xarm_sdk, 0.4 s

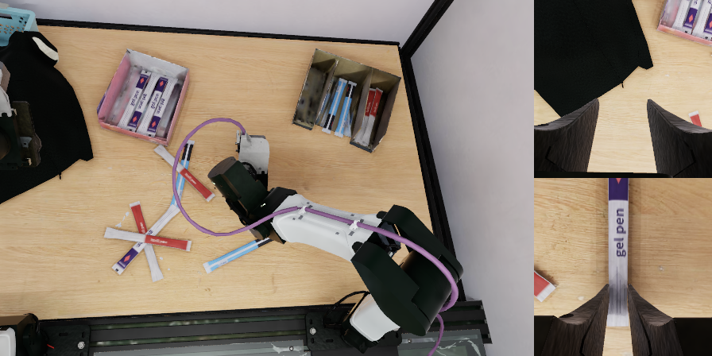R 301 -91 31, 68 -1 -74, 0 -100 2, 17. L 327 305 207, 75 0 -66, 0 -100 0, 47. Camera 2 0 853, 37 -16 -92, -6 -99 15
right.set_servo_cartesian([300.8, -91.1, 31.2, 178.7, -42.5, 1.1])
right.set_gripper_position(163)
left.set_servo_cartesian([326.7, 305.3, 207.2, -180.0, -48.8, -0.3])
left.set_gripper_position(448)

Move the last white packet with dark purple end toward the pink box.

right.set_servo_cartesian([298.0, -92.7, 24.1, 179.4, -42.4, 1.3])
right.set_gripper_position(290)
left.set_servo_cartesian([326.5, 305.2, 207.1, -180.0, -48.7, -0.3])
left.set_gripper_position(453)
